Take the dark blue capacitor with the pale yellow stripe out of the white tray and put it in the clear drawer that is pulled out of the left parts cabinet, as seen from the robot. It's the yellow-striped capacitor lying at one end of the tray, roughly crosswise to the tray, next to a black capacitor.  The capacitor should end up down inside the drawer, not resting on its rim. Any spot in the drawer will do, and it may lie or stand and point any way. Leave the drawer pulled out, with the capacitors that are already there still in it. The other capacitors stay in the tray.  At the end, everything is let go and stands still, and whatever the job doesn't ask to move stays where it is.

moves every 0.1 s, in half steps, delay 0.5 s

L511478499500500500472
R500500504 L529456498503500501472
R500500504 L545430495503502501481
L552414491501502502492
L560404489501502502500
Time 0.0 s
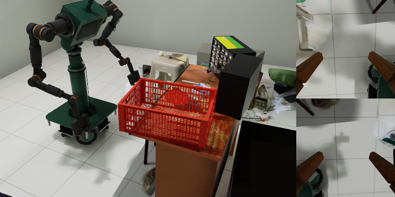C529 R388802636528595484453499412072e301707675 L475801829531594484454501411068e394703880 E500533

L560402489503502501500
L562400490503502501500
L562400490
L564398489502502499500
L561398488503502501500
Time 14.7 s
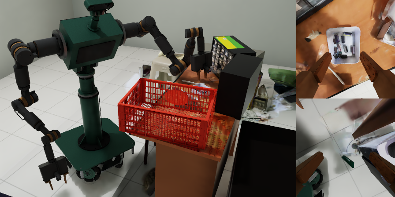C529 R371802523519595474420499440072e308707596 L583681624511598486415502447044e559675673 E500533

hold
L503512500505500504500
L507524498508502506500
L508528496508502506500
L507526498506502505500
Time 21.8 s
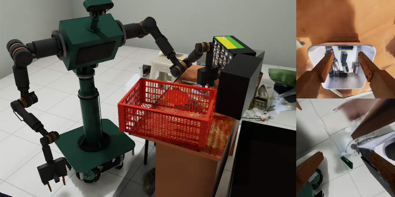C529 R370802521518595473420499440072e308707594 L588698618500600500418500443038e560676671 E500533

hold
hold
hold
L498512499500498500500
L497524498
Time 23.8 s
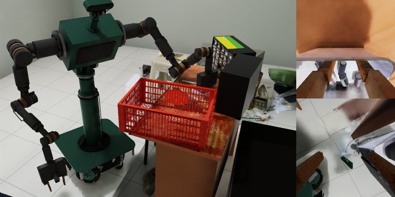C529 R370802521518595473420499440072e308707594 L587705618500600501418500442029e559678673 E500533

L501492526502500494500
L500492527502502494500
L501492528
L501492528501500496500
L500492527502500494500
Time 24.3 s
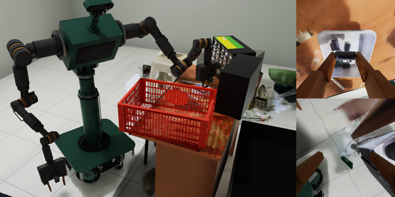C529 R370802521518595473420499440072e308707594 L588693624505600501418504443029e561676673 E500533

L499494524502502494500
L500492523e511496526
L501492526501502496500e513494530
L503492530502500494500
L501494528504500495500
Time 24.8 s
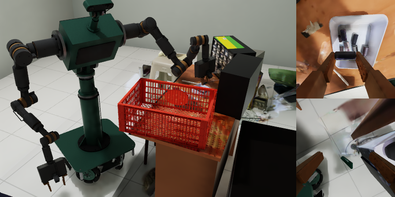C529 R370802521518595473420499440072e308707594 L588690631509600503418509444029e562676677 E500533

L500492527504502495500
L500492527502502494500
L500492527e512492534
L501492526501500496500e515490534
L502492527502500494500
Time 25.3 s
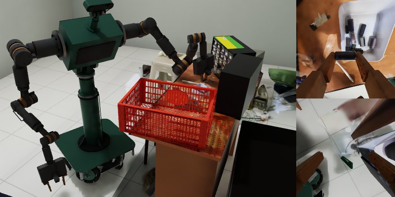C529 R370802521518595473420499440072e308707594 L588688638514599504417514445029e564676683 E500533

L501494526502502494500
L501492526
L501492528504500495500e514486535
L501492528502500494500e516484539
L500492530502502494500
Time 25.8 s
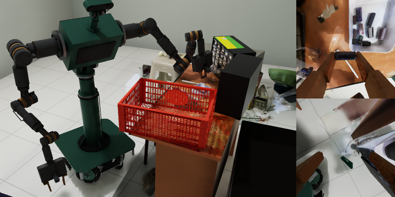C529 R370802521518595473420499440072e308707594 L588686645518598505418518446029e566675689 E500533

L500492527502502494500
L500492523
L501492526502500497500e512482537
L500492527502500494500e514476545
L502492531502502494500
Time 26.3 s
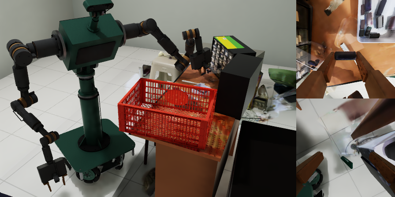C529 R370802521518595473420499440072e308707594 L588683652523597506418523448029e568673697 E500533

L501492528504502495500
L501492528504500495500
L500492527501500496500e507480540
L500492527501502496500e508476546
L501492528502502494500
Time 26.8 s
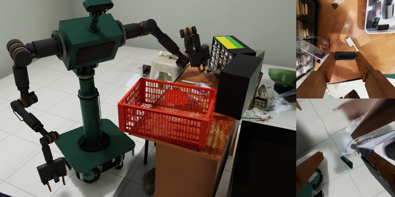C529 R370802521518595473420499441072e308707594 L588681658528596507419528449029e570670704 E500533

L501492526502500494500
L501492526
L500494523502502497500e503484532
L500494523502502494500e504480535
L500494523
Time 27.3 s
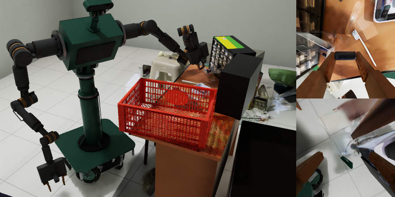C529 R370802521518595473420499441072e308707594 L588679665532594508419532450029e571666712 E500533

L500496517
L501496516502500497500
L501496516e500486523
L499496514e501484526
L500496513501500498500
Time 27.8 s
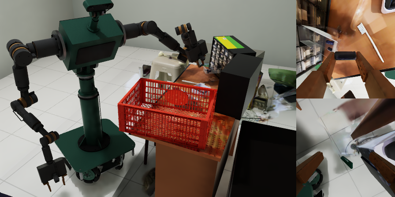C529 R370802521518595473420499441072e308707594 L588677671536593509420536451029e571663719 E500533

L500498510
L500498507500500497500
L500498507
L500500507
L500500507501500498500e501488516
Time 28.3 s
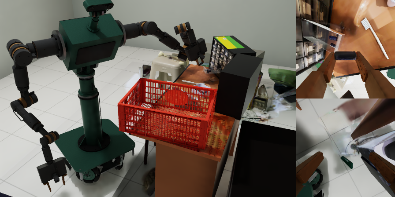C529 R370802521518595473420499441072e308707594 L588676675538592511421538452029e570662723 E500533

L500498507e501486516
L501498508
L501498506
L501500506501502498500
L501500506
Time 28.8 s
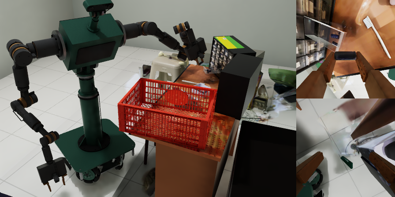C529 R370802521518595473420499441072e308707594 L588675676539591510421539452029e570662725 E500533

L499500504
L499498504
L501498506
L501498506e500490513
L499500504e500490513
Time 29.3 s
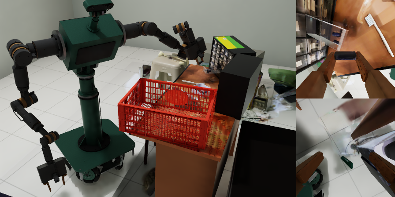C529 R370802521518595473420499441072e308707594 L588675678540591511421540453029e570661727 E500533

L500500507501500498500
L501498506
L499498504
hold
hold
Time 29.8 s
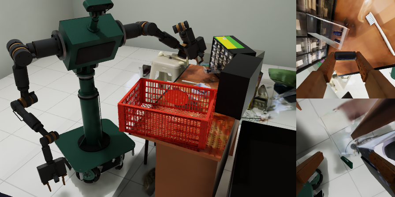C529 R370802521518595473420499441072e308707594 L588674679541591511421541454029e569660728 E500533

hold
hold
L513502502502504497500
L525502504504508495500
L526504505505508496500
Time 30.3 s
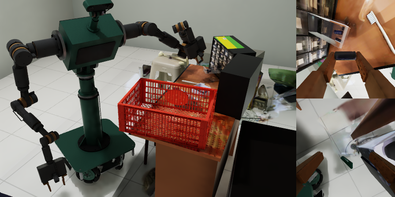C529 R370802521518595473420499441072e308707594 L588674680541591511422541453029e569659730 E500533

L518504503504504498500
L519502504504504498500
L526502505505508496500
L528502506506508495500
L526504505505508496500
L526504505505508496500
L528504506505508496500
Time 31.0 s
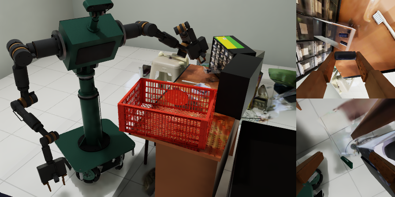C529 R370802521518595473420499441072e308707594 L594674680545589511420545460029e568659732 E500533

L518502503502504497500
L518502503502504497500
L525502504505508496500
L526504505505508496500
L526504505505508496500
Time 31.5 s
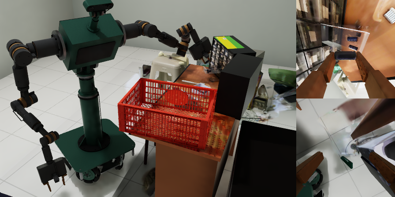C529 R370802521518595473420499441072e308707594 L602675681549586511419550469029e567658736 E500533

L528504506505508496500
L528502506505508496500
L518502503504506498500
L513510502501504498500
L515520504502504497500
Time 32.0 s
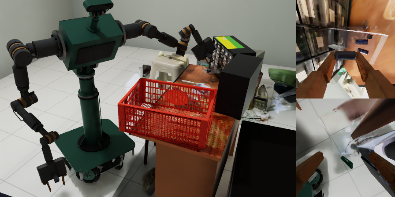C529 R370802521518595473420499441072e308707594 L608675682553584511419554476029e565658738 E500533

L516524505504504498500
L516522505503504500500
L510526503
L503530502
L502520501
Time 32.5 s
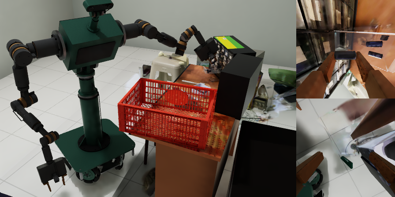C529 R370802521518595473419499441072e308707594 L613677682556582510420557483029e564659740 E500533

L502520501
L502524501
L500518503502502501514
L499506502502502501508
hold
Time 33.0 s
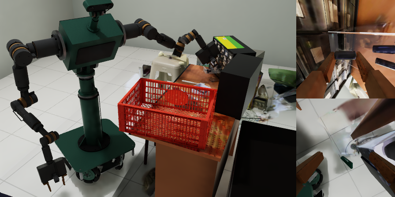C529 R370802521518595473420499441072e308707594 L616683683557582510420558484029e561662742 E500533

hold
hold
hold
hold
L496478499
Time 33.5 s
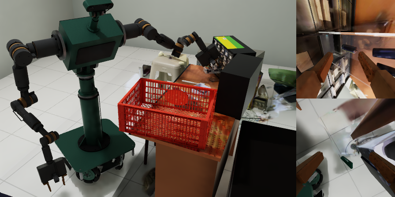C529 R370802521518595473419499441072e308707594 L616686683557582510419558486037e560663742 E500533

L490454500
L478434496
L467424490
L470436490
L476452492
L487478498
L498492499
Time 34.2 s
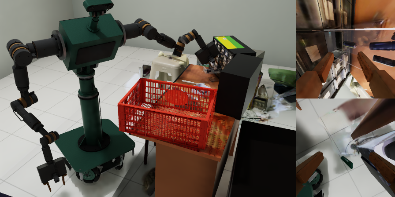C529 R370802521518595473420499441072e308707594 L612677683556582511419557486037e563659741 E500533

hold
hold
hold
hold
hold
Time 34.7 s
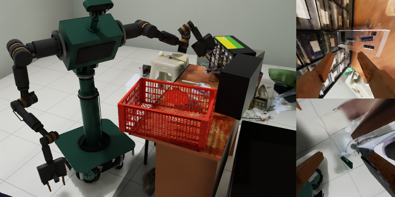C529 R370802521518595473420499441072e308707594 L607668682556582510419557486037e568653738 E500533

hold
hold
hold
hold
hold
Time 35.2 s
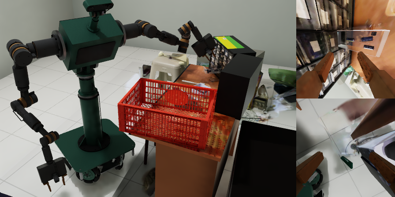C529 R370802521518595473420499441072e308707594 L607668682557582510419557486037e568653738 E500533

hold
hold
hold
hold
hold
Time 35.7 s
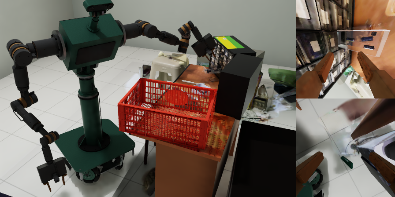C529 R370802521518595473420499441072e308707594 L607668682557582510419557486037e568653738 E500533

done
